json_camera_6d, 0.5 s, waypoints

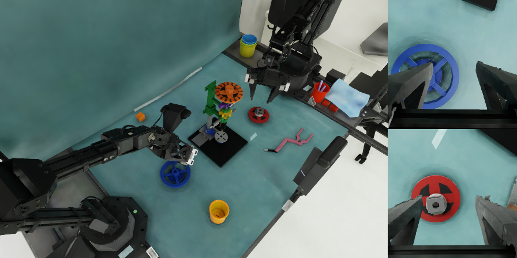R 243 -111 951, -14 78 61, -97 -24 7, 52. L -35 86 815, 41 34 85, 83 24 -50, 45. Camera 824, 0 -60 -80
{"right": {"position": [0.243, -0.111, 0.951], "rotation": [-0.203, 0.580, -0.789, -0.969, -0.237, 0.075], "gripper": 0.052}, "left": {"position": [-0.035, 0.086, 0.815], "rotation": [0.374, -0.908, 0.191, 0.834, 0.239, -0.497], "gripper": 0.045}}

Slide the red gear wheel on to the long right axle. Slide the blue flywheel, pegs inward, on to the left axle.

{"right": {"position": [0.268, -0.105, 1.002], "rotation": [-0.122, 0.800, -0.588, -0.992, -0.096, 0.075], "gripper": 0.053}, "left": {"position": [-0.062, 0.108, 0.827], "rotation": [0.534, -0.687, 0.493, 0.845, 0.423, -0.327], "gripper": 0.046}}
